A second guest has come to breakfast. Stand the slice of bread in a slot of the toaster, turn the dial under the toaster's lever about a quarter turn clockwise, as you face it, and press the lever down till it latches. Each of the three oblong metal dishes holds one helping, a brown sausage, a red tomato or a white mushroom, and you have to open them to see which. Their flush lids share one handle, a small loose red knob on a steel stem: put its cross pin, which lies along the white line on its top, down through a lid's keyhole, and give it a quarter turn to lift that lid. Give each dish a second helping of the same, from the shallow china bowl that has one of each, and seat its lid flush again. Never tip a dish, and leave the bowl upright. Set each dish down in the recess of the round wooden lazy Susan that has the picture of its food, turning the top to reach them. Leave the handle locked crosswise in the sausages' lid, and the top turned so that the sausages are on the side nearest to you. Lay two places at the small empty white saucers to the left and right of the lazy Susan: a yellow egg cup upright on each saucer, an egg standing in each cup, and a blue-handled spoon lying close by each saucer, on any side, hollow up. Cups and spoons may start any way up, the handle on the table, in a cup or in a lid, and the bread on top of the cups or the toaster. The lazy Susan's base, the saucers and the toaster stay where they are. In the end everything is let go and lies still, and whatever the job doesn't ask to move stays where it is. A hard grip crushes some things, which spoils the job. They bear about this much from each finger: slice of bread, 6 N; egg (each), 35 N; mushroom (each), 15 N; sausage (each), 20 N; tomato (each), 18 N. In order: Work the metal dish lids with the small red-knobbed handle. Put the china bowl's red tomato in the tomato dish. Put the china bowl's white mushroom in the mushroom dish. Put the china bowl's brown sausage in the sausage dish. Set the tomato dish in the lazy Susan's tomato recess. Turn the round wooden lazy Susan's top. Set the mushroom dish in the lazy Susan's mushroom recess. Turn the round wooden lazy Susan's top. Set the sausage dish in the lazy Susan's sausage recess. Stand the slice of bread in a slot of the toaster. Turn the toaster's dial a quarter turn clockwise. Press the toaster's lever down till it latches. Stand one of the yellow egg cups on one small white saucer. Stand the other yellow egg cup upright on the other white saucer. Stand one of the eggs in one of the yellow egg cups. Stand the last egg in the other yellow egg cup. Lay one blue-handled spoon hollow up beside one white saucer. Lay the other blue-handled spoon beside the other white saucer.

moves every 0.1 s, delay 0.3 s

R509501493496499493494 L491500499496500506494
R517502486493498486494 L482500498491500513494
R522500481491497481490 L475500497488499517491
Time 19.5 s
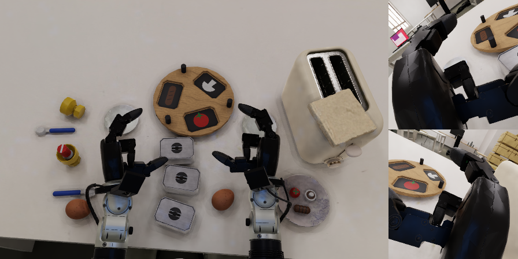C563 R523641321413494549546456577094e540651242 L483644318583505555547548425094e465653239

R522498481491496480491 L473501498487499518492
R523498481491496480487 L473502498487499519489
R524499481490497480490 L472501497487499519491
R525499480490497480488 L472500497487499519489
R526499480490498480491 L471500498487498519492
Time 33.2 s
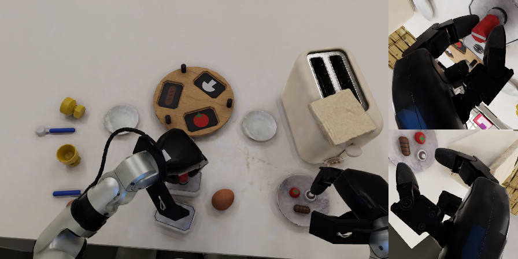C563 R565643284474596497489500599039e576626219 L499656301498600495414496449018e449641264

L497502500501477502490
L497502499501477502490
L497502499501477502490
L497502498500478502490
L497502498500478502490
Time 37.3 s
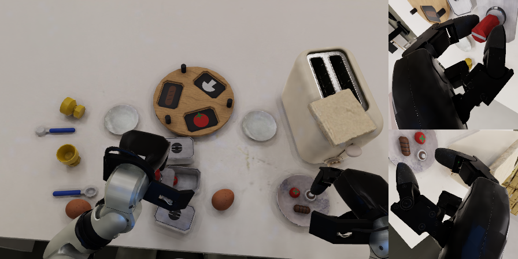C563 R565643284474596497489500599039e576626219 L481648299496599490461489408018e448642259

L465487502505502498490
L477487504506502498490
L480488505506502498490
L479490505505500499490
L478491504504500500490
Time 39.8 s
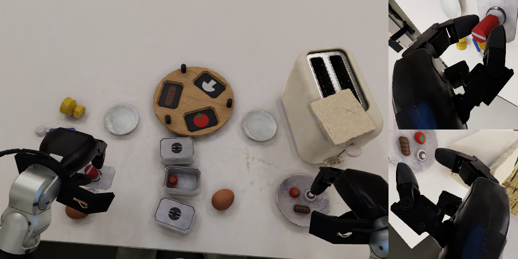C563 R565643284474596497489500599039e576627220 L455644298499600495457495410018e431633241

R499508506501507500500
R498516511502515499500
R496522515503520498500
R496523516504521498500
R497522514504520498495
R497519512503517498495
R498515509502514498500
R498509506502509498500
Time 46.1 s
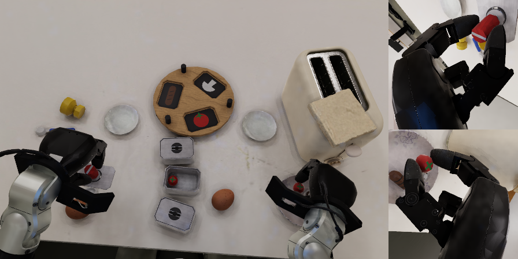C563 R560659296482597516533491594021e569640233 L455644298499600495457495410018e431633241

R467500500499476499500
R466501499499477500500
R466501499499477500500
R467501498498477499500
R468502498498476499500
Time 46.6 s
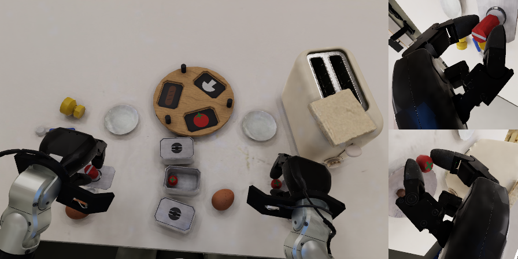C563 R548658298481598510502490600021e570639235 L455644298499600495457495410018e431633241

R469503498497476499500
R469503497497477499500
R469503498497477498500e494502517
R468503497497477498500
R468503498497477499500
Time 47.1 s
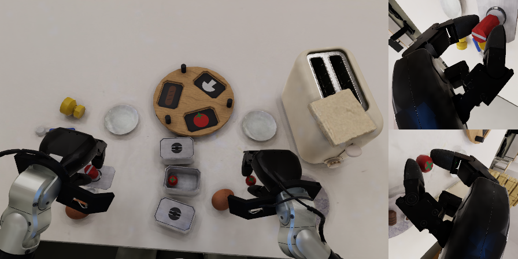C563 R535657300481598504468490594021e570638242 L455644298499600495457495410018e431633241

R469504497497477499500
R469504497497477499500
R469504497497477499500
R469503497497477499500
R469503497497477498500
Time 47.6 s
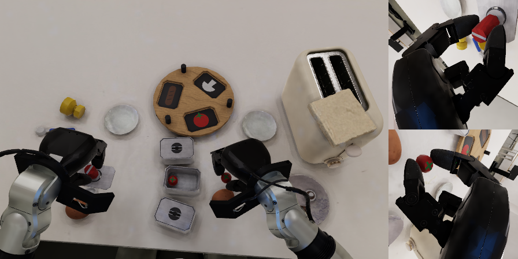C563 R522657301484599497438492578021e568638251 L455644298499600495457495410018e431633241

R469503497497476498500
R469503497496477498500
R470502497496477499500
R470502497497477499500
R481507497497485500500
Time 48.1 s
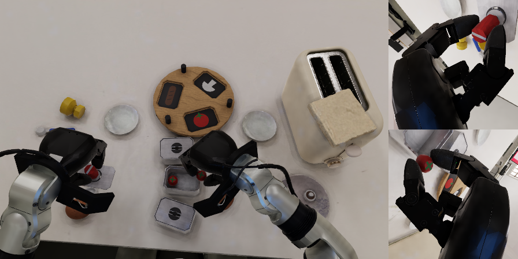C563 R507657302491599492413496549021e562636262 L455644298499600495457495410018e431633241

R492513497497493500500
R498513497498498501500
R497510498
R497508499
R496506500
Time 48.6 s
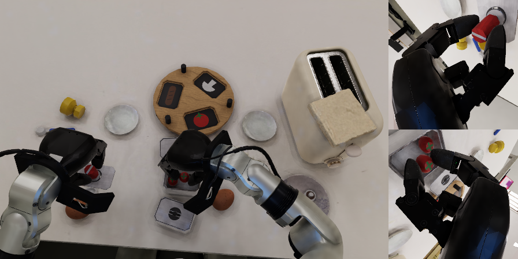C563 R500661302495599488405499531021e557634269 L455644298499600495457495410018e431633241

R496503499498500502515
R497500499498500502515
R496499498499499502509
R496498499499499502507
R497498499499500501506
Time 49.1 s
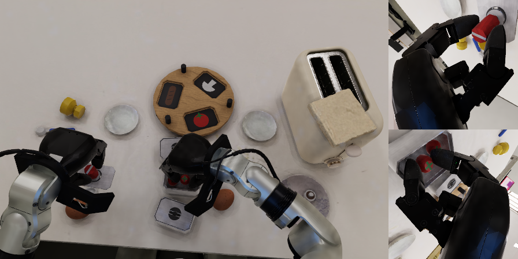C563 R500665302495599488405499531022e557635268 L455644298499600495457495410018e431633241

R496498499498500501506
R497498499499500501505
R498489501499500501505
R498479503500500501505
R503472502500502501505
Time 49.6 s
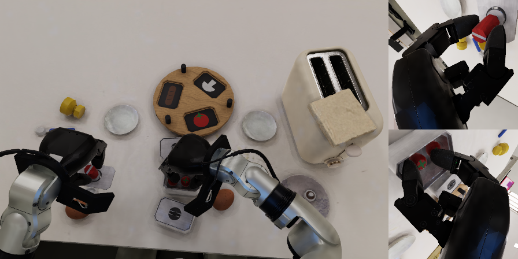C563 R500665302495599488405499531024e557635268 L455644298499600495457495410018e431633241

R508471501500504501505
R519475498500509501505
R526478495499513502505
R533483493499517503505
R536486492499519503505
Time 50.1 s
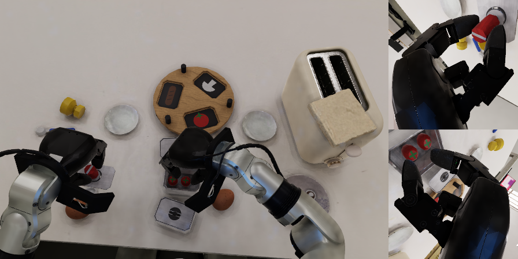C563 R502657302494599487406499534024e559634268 L455644298499600495457495410018e431633241

R527490494500515502505
R527490494501515502505
R532491493500516502505
R529492494500514502505
R528490495501515502505
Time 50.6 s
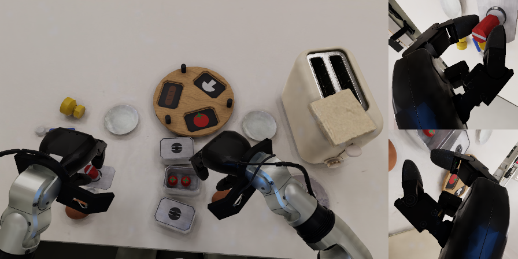C563 R516652298489598486417499556024e568633258 L455644298499600495457495410018e431633241

R532490495500517502505
R529493495500515501505
R529491495501515502505
R533491494501517502505
R530493495500515501505e506496474
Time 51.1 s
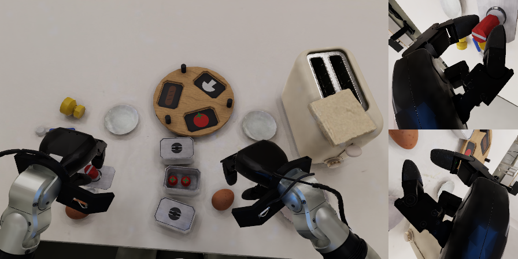C563 R531650294483598487435499576024e576631245 L455644298499600495457495410018e431633241

R530491496501515501505e503497475
R535491495500517500505
R531493494499514499505
R531492495500515500505
R531493495500515500505
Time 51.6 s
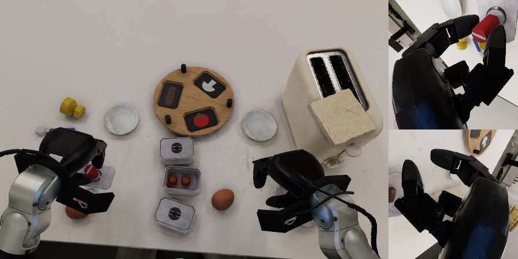C563 R545648290478597489455499589024e578629234 L455644298499600495457495410018e431633241

R531494494500515500505
R520495497500509499505
R518497497499508499505
R517498496499508499505
R518499496499508499505
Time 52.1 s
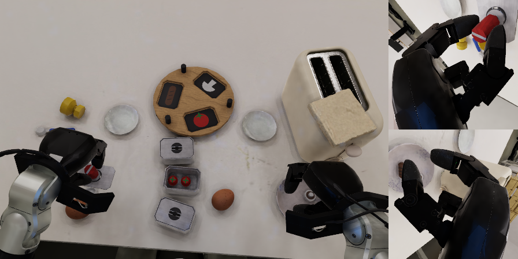C563 R556645287475597494473499596024e578627225 L455644298499600495457495410018e431633241

R516499497499507499505
R514500497498506500505
R513501496498506500505
R512501496498505500505
R512501496498505499505
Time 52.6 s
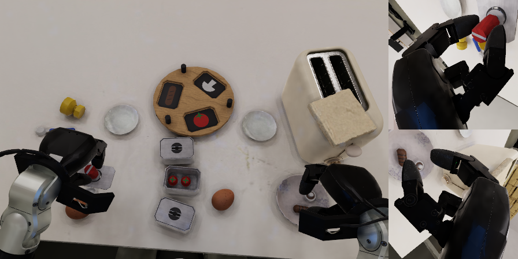C563 R561643286474597496482499598024e577627222 L455644298499600495457495410018e431633241

R511501497498505499505
R508501497499504499505
R506501498499502499505
R504502498499501499505
R503502498498501499505
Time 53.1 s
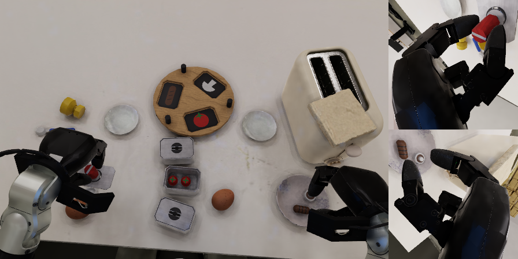C563 R564643285473596497487499599024e577627221 L455644298499600495457495410018e431633241

R503502498498501499505
R503502498498501499505
R503502499499501499505
R502501499499501499505
R501500500500501499505
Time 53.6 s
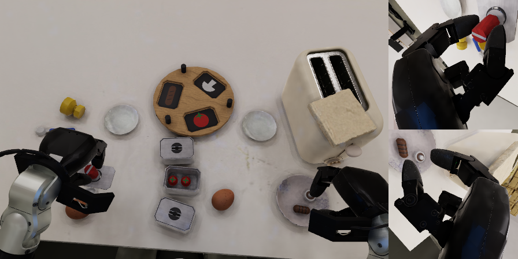C563 R565643285473596497488500599024e576627220 L455644298499600495457495410018e431633241

R501500500500500499505
R500500500500500500505
R500500500500500500505
R500500500500500500505
R500500500500500500505
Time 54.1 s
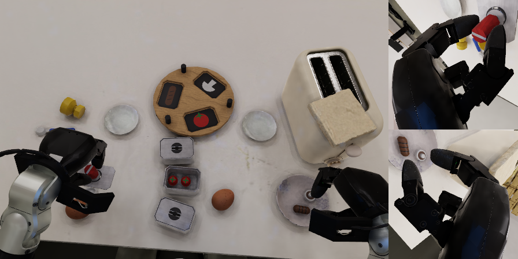C563 R565644284473596496489501599024e577626220 L455644298499600495457495410018e431633242

R500500500500500500505 L515501502
R500500500500500500505 L530502504
R500500500500500500505 L540502504500499500490
R500500500500500500505 L542505503
R500500500500500500505 L542505502499498500490
R500500500500500500505 L542505502
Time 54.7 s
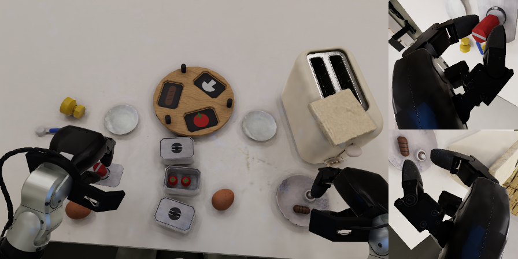C563 R565644284473596496489501599024e577626220 L461643299499600496457496410018e433635246

R500500500500500500505 L542505502
R500500500500500500505 L542505503499498501490
R500500500500500500505 L541505503
R500500500500500500505 L526504502
R500500500500500500505 L526504502
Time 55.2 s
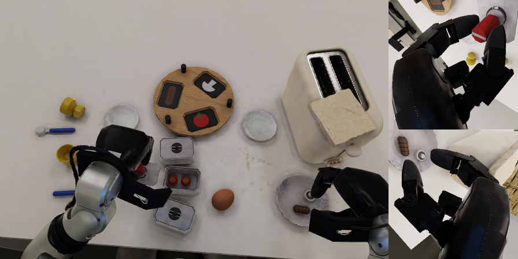C563 R565644284474596496489501599024e577626220 L479644300500600496458496409018e444641259

R500500500500500500505 L529503502
R500500500500500500505 L534502503
R500500500500500500505 L528503502500499501490
R500500500500500500505 L518502501
R500500500500500500505 L509507500
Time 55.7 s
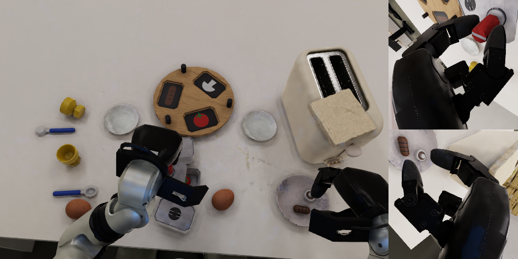C563 R565644284474596496489501599024e577626220 L494645301500600495460495408018e457644266

R500500500500500500505 L504510499
R500500500500500500505 L505511499
R500500500500500500505 L505509499
R500500500500500500505 L505508499
R500500500500500500505 L505508499
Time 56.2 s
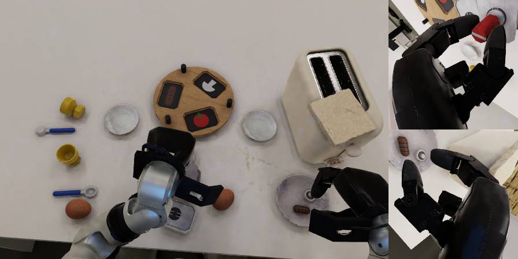C563 R565644284474596496489501599024e577626220 L498648301499600494462494408018e462645266

R500500500500500500505 L505506499
R500500500500500500505 L504506499
R500500500500500500505 L505506499
R500500500500500500505 L505504498
R500500500500500500505 L505502498
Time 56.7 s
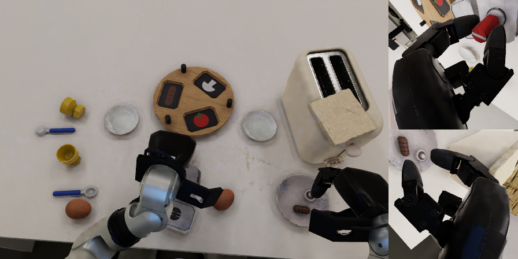C563 R565644284474596496489501599024e577626220 L498652302499600494463494407018e461646264

R500500500500500500505 L505500498
R500500500500500500505 L505500498
R500500500500500500505 L505500498
R500500500500500500505 L505500498e499498504
R500500500500500500505 L504499499e499497504
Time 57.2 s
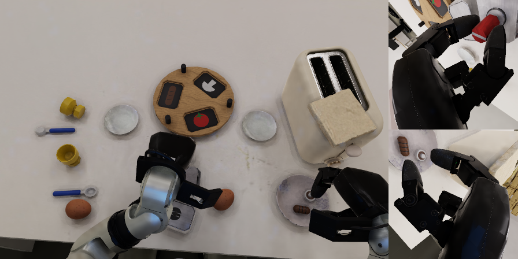C563 R565644284474596496489501599024e577626220 L498654302499600494463494407018e461646263

R500500500500500500505 L503499499
R500500500500500500505
R500500500500500500505
R500500500500500500505
R500500500500500500505
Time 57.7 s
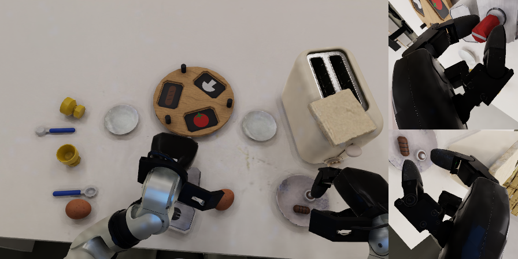C563 R565644284474596496489501599024e577626220 L499654301499600495461495408018e461646264

R500500500500500500505
R500500500500500500505
R500500500500500500505 L500499500
R500500500500500500505 L500500498
R500500500500500500505 L500501498
R500500500500500500505 L500501498
R500500500500500500505 L499502497
R500500500500500500505 L499502496
R500500500500500500505 L502502498
R500500500500500500505 L504501501
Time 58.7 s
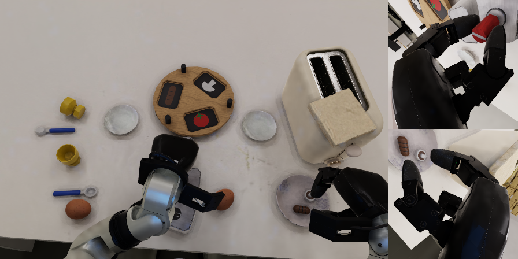C563 R565644284474596496489501599024e577626220 L499654300499600494461494408018e461646263

R500500500500500500505 L503501504e499496506
R500500500500500500505 L501501506e498495508
R500500500500500500505 L498502504
R500500500500500500505 L495503502
R500500500500500500505 L494502499
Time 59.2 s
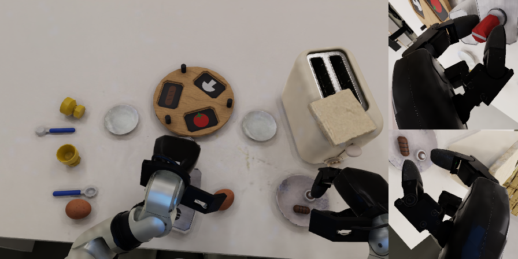C563 R565644284474596496489501599024e577626220 L500654301499600495461495408018e461646263

R500500500500500500505 L495501497
R500500500500500500505 L498500495
R500500500500500500505 L501500496
R500500500500500500505 L503501498
R500500500500500500505 L505501499
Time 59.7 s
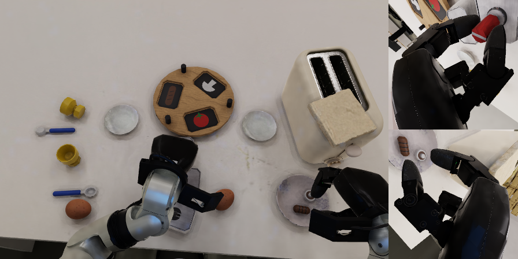C563 R565644284474596496489501599025e577626220 L499655301499600494461494408018e460645264

R500500500500500500505 L503501502
R500500500500500500505 L500501505
R500500500500500500505 L498501504e495496505
R500500500500500500505 L496501503e493496504
R500500500500500500505 L495501500
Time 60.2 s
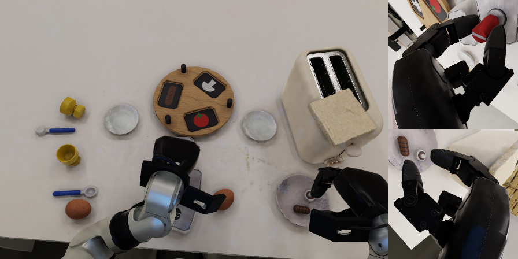C563 R565644284474596496489501599025e577626220 L500655300499600495461495408018e460646264

R500500500500500500505 L497502497
R500500500500500500505 L499501496
R500500500500500500505 L501501496
R500500500500500500505 L502500498
R500500500500500500505 L503501500
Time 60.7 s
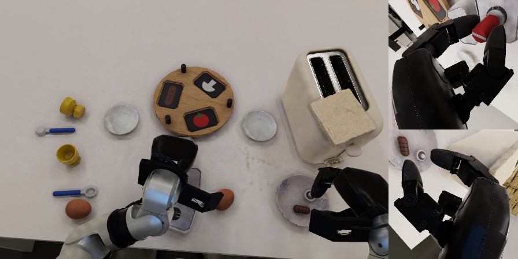C563 R565644284474596496489501599025e577626220 L499655301499600494461495408018e459645265

R500500500500500500505 L503501502
R500500500500500500505 L501501504
R500500500500500500505 L499501502
R500500500500500500505 L498502500
R500500500500500500505 L497501500
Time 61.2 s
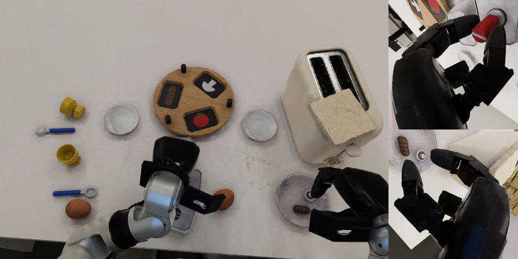C563 R565644284474596496489501599025e577626220 L500656300499600495461495408018e459645265

R500500500500500500505 L498502500e496497503
R500500500500500500505 L498502500e496497503
R500500500500500500505 L499502499
R500500500500500500505 L499502499
R500500500500500500505 L499501499
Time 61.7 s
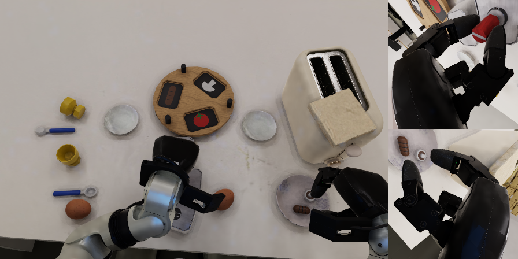C563 R565644284474596496489501599025e577626220 L500656301499600495461495408018e459645265

R500500500500500500505
R500500500500500500505
R500500500500500500505
R500500500500500500505
R500500500500500500505
R500500500500500500505 L499501499499504500490
R500500500500500500505 L499501500499508500490
R500500500500500500505 L500501500499514500490
R500500500500500500505 L500501500499519501490
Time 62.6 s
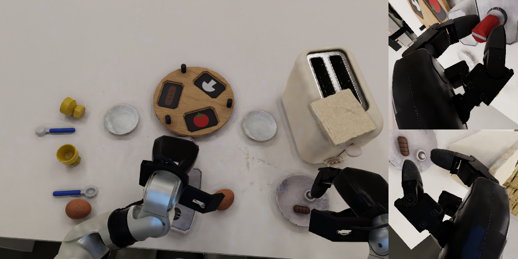C563 R565644284474596496489501599025e577626220 L499656301500600495460496408018e458644266

R500500500500500500505 L501500500499522500490
R500500500500500500505 L501500499499522500490
R500500500500500500505 L501501499499522500490
R500500500500500500505 L501501499499522500490
R500500500500500500505 L501500499499523500490
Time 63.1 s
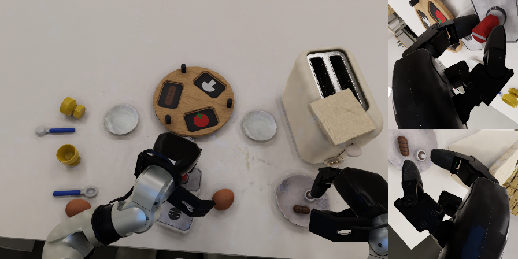C563 R565644284474596496489501599025e577626220 L499656301498600496437495422018e451640266

R500500500500500500505 L500500499499522500490
R500500500500500500505 L500500499498522499490
R500500500500500500505 L500500500498522499490
R500500500500500500505 L500500500498522499490
R500500500500500500505 L500500500499522499490
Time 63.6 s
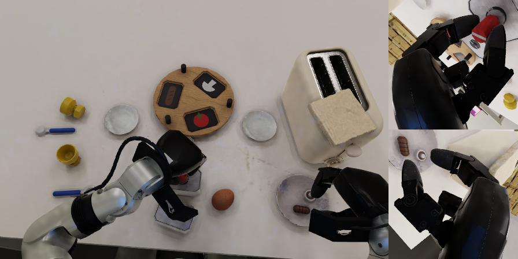C563 R565644284474596496489501599025e577626220 L499656301496600497415495448018e444635267

R500500500500500500505 L500500500499522499490
R500500500500500500505 L500500500499522500490
R500500500500500500505 L499500501499522500490
R500500500500500500505 L499500500499522499490
R500500500500500500505 L499500500499517499490
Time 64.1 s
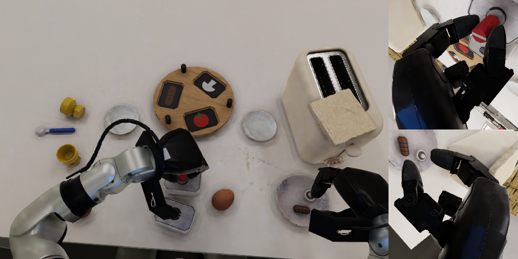C563 R565644284474596496489501599025e577626220 L499656301495600498403494476018e442630270

R500500500500500500505 L499500500498513499490
R500500500500500500505 L499499501498507499490
R500500500500500500505 L500498501499503499490
R500500500500500500505 L497498501
R500500500500500500505 L494498501
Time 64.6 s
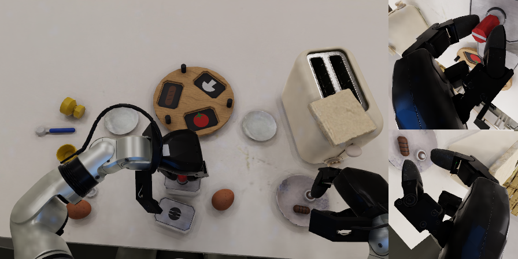C563 R565644284474596496489501599025e577626220 L499656301494600500400494504018e443626274

R500500500500500500505 L489498501
R500500500500500500505 L486498502
R500500500500500500505 L482497504
R500500500500500500505 L480497505
R500500500500500500505 L477497505
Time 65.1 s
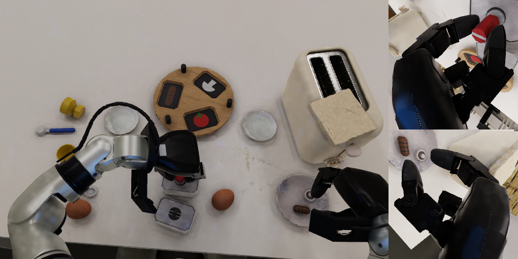C563 R565644284474596496489501599025e577626220 L497656300495600499400495507018e442625274

R500500500500500500505 L477497504
R500500500500500500505 L476497504
R500500500500500500505 L475497505
R500500500500500500505 L475497505
R500500500500500500505 L475497505
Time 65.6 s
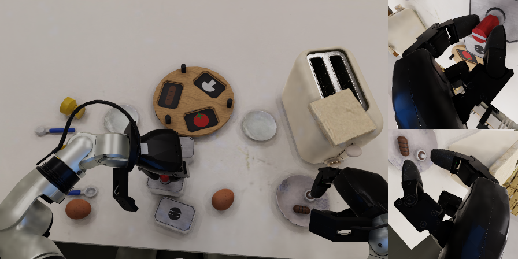C563 R565644284474596496489501599025e577626220 L487656301494600498400495507018e438622271

R500500500500500500505 L483497505
R500500500500500500505 L484497505
R500500500500500500505 L484497505
R500500500500500500505 L485497505
R500500500500500500505 L487497505
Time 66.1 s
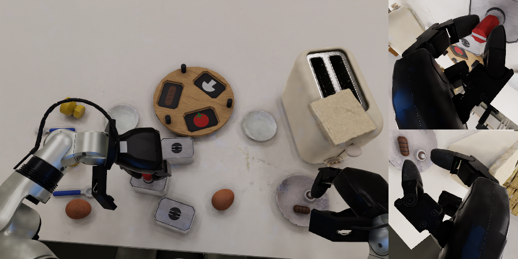C563 R565644284474596496489501599025e577626220 L479656301495600498400495508018e435620269

R500500500500500500505 L488497505
R500500500500500500505 L487497505
R500500500500500500505 L490497504
R500500500500500500505 L490497504
R500500500500500500505 L489497504
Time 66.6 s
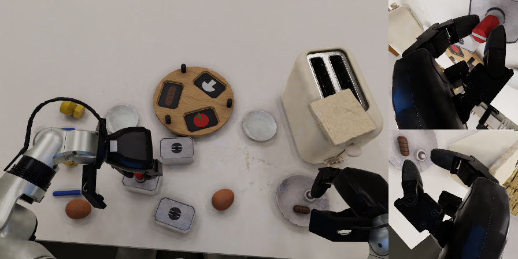C563 R565644284474596496489501599025e577626220 L475656302495600498400495508018e434619269

R500500500500500500505 L492497504
R500500500500500500505 L495497504
R500500500500500500505 L497497504
R500500500500500500505 L497497504
R500500500500500500505 L497497504
